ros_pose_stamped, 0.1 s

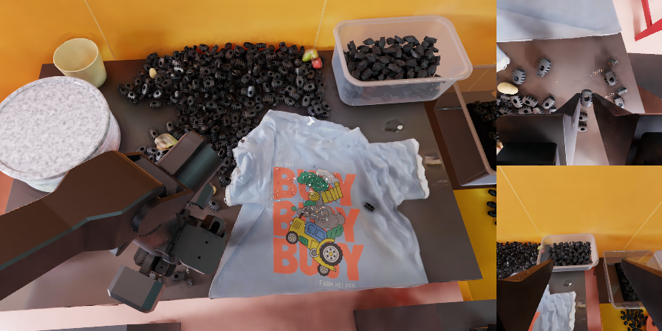R 355 -314 295, 78 0 -62, -2 -100 -2, 86. L 175 163 40, 0 0 -100, -89 45 0, 13. Camera 65 55 564, 42 -3 -91, -6 -100 0
right_pose: {position: {x: 0.3547, y: -0.3139, z: 0.2946}, orientation: {x: -0.901, y: 0.012, z: -0.434, w: 0.003}}
right_gripper: {position: 0.0860}
left_pose: {position: {x: 0.1751, y: 0.1631, z: 0.0399}, orientation: {x: -0.524, y: 0.852, z: 0.001, w: 0.002}}
left_gripper: {position: 0.0131}

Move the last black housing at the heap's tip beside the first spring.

right_pose: {position: {x: 0.3548, y: -0.3138, z: 0.2948}, orientation: {x: -0.900, y: 0.011, z: -0.435, w: 0.004}}
left_pose: {position: {x: 0.1487, y: 0.1386, z: 0.0383}, orientation: {x: -0.657, y: 0.754, z: 0.000, w: -0.003}}
left_gripper: {position: 0.0070}
